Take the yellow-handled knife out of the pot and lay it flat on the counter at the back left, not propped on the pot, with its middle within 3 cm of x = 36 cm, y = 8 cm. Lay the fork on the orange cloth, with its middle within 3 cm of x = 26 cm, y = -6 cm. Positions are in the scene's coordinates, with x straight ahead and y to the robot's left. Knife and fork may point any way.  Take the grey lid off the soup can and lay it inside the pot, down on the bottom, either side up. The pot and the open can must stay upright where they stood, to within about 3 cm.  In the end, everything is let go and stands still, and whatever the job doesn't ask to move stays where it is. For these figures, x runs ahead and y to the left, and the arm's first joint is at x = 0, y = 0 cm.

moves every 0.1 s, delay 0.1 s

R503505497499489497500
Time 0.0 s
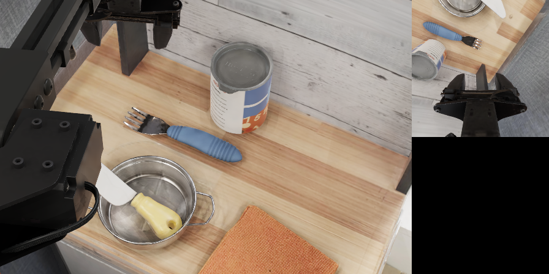C558 R480622357493598520401491506051

R504512490496479496500
R508519485494468494486
R512524482493460493486
R515528479492457493492
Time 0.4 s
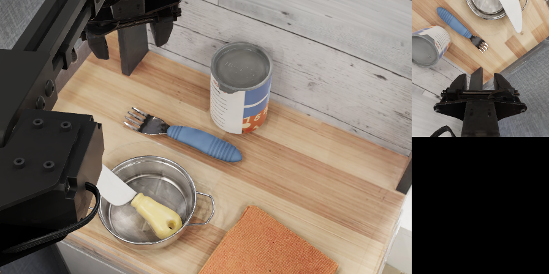C558 R481624355494598516406500466042

R516528480491457494500
R514526481492462495500
R513525482492466497500
R512523487494479499500
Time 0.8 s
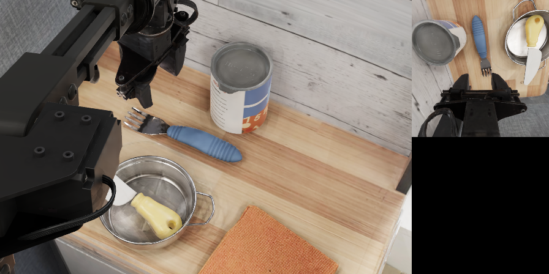C558 R486633349499600506444504417038

R512522492495492500500
R506515493496498500500
R502508495
R500504496
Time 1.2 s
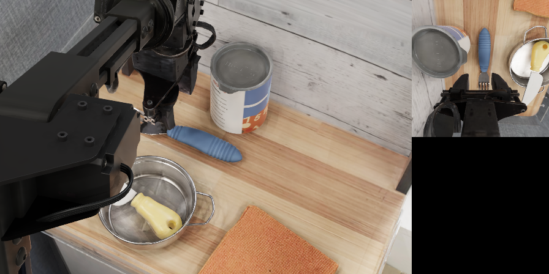C558 R490639347500600502456502410038

R500505495
R499504496
R499504496
R500503497
R500503497
R500502498
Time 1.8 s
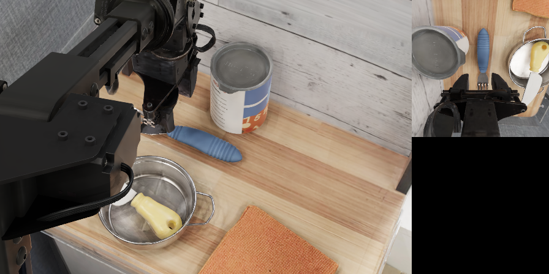C558 R489639347500600501456501410038

hold
hold
hold
R501509499
R502519499
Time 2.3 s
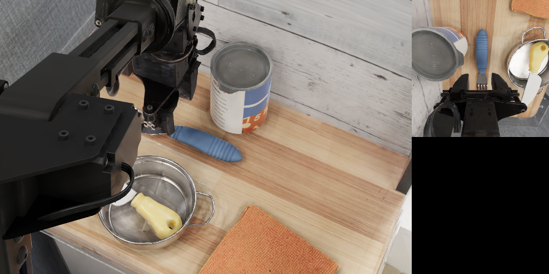C558 R490640347500600501456501410038

R501522498
R499522498
R499517499
R499514499
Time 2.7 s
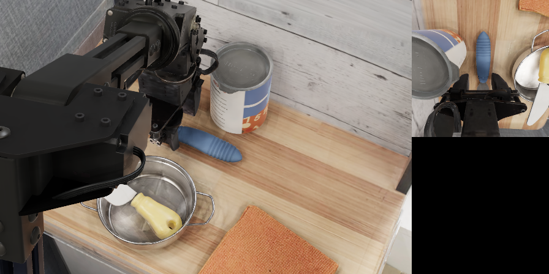C558 R490648346500600501456501410038

R499507500500500500462
R499503500500500500462
R498503499500500501476
R499503500500500501481
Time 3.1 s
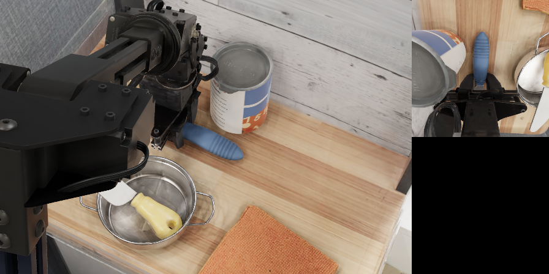C558 R491650347501600501456502410020

R499503500499499500481
R499503499499500500481
R499502499
R499502500
R500502499
R499502499
R499502499
hold
R498492501500502500490
R496482502499504500490
R491472499500507497490
R487463496502509493490
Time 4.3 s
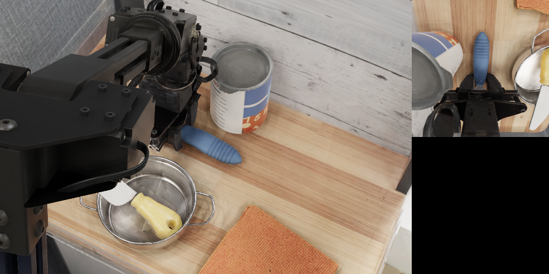C558 R490649345500600499451499413020

R492463485506507493490
R500469471507504495490
R519481462505516499490
R533487462506526502490
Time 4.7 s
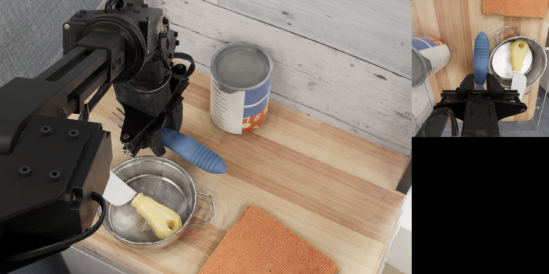C558 R488640337507600501443504418020

R543493463504531504490
R547496463503533505490
R544502465501529504490
R539506465500526503490
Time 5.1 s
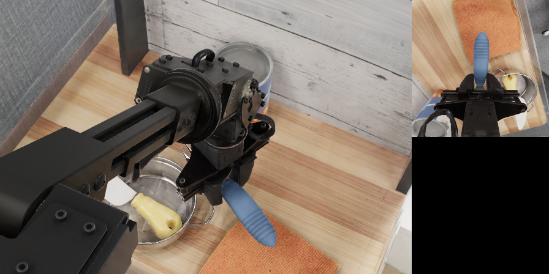C558 R505640322502600501417502445020

R525513475500517502490
R514517483499509500490
R503516493
R500512499
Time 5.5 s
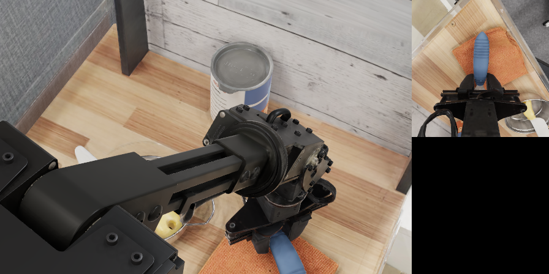C558 R514646313500600500407500463020

R500504502
hold
R500498501
R501498501
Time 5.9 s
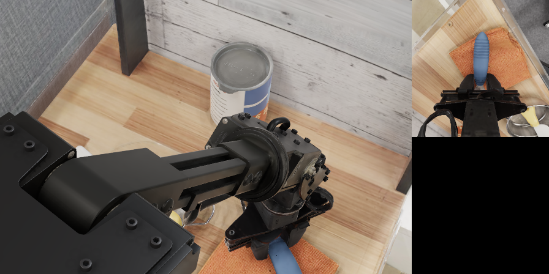C558 R514648313500600499407500463020

R501497501
R500498501
R500498501
R500498501
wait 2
R501499500501499500514
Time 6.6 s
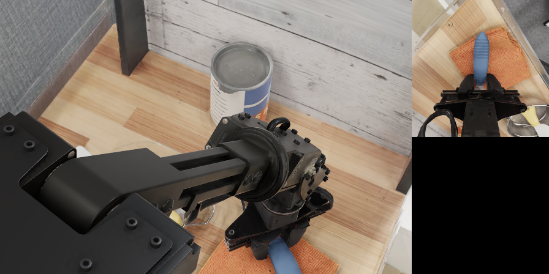C558 R514648313500600499407500464020

R500499500501500500510
R501499500501500500507
hold
hold
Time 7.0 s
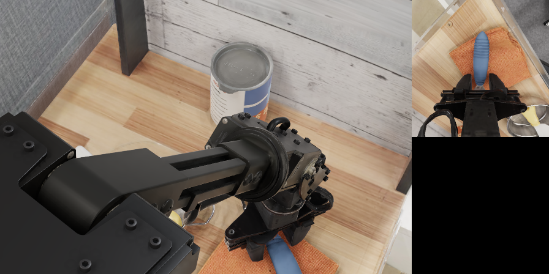C558 R514648313500600500407500464029

hold
R500489500
R500478500
R487476504503491503505
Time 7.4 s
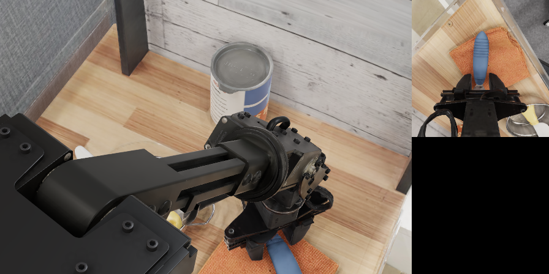C558 R514647313500600499407499464029

R473479508506482506505
R459483512509475508500
R448486514511471508500
R450489512510472507500
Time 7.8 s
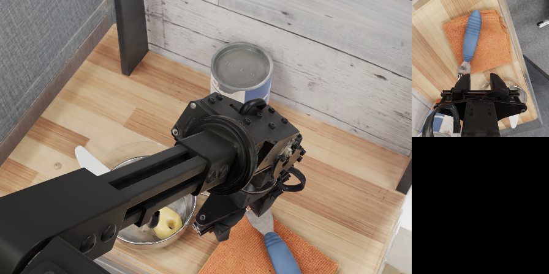C558 R502639317490599509420497441033

R456492511510476506500
R469501508507484504500
R481508505503491502500
R491506503501496501500
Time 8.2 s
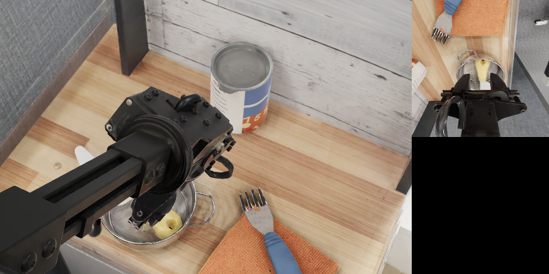C558 R487637320479597516440500420033

R496503500
R499501500
hold
hold
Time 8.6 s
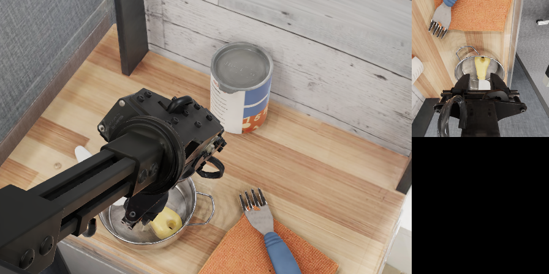C558 R485638321478596516441501419033

hold
R497509501
R496516503
R495519502
R495517502
R495514501
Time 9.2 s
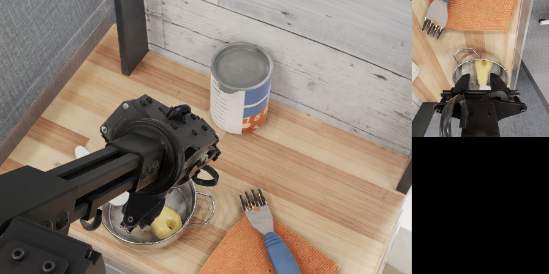C558 R484643322478596517442501419033

R496512500
R498507500500500500467
R499503499500500500467
R500500499500500500477
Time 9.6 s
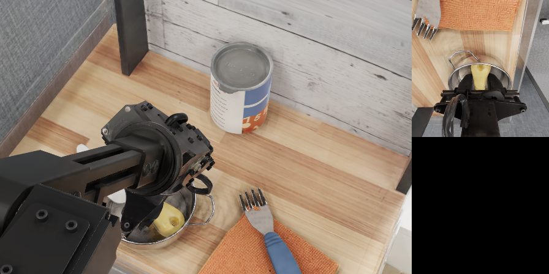C558 R483647323478596517442501419024

R499500500500500500477
R499501499499500500477
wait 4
R499491501499504501490
R499482502497509502490
R496481505493526504490
R496482509490542505490
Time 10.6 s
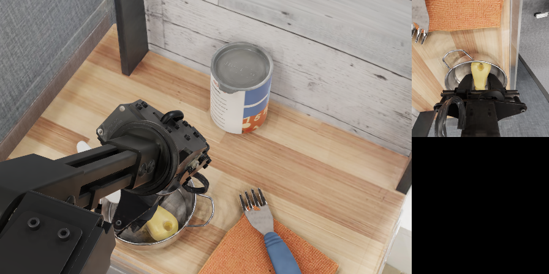C558 R482646322477596513430493429024

R495485511489546505490
R495487510488547504490
R493489509488548503490
R493489509489548502490
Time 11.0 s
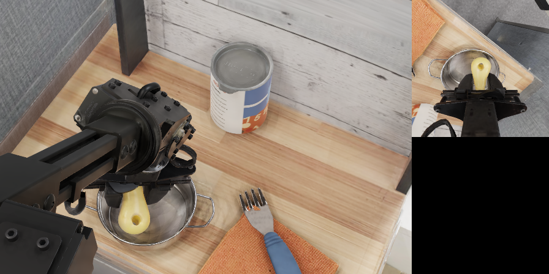C558 R480642324478597510403478496024

R492490509490547502490
R493491510490548502490
R495492513490548501490
R497493516490548500490
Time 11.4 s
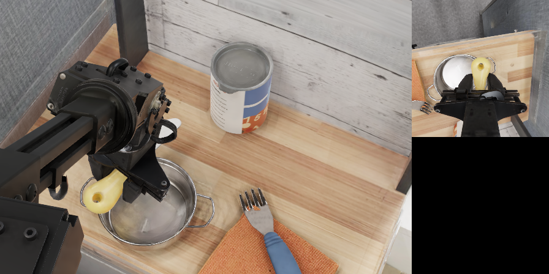C558 R478640326481598509428480567024

R502494522491548499490
R506494527491549499490
R512497533492549498490
R515501535492549496490
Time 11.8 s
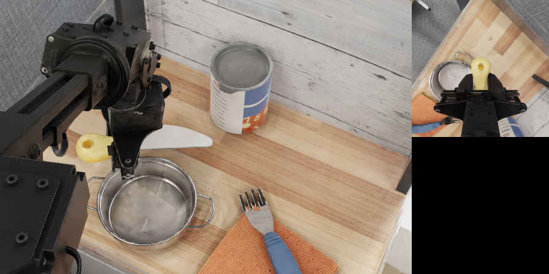C558 R479638334487599507494492600024

R520512533494548496490
R524521531496545496490
R524524523497530496490
R521523517499515497490
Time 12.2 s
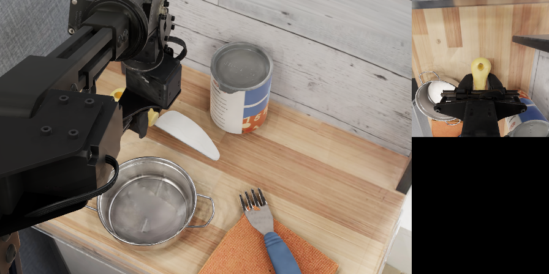C558 R484643345494600503555501584024

R514518509501507498490
R507515504
R504506502
R504502501
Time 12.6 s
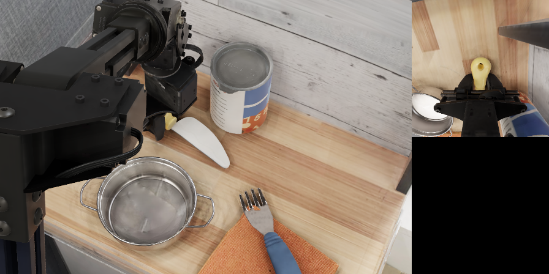C558 R487650348496600504562499578024

R504501501
R504500502
R503501502
R503501501
R503501501
R502501500
R502501500
R502502499
R501501500
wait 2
R500501500499500500514
R501500500500500500510
R500500499499500501508
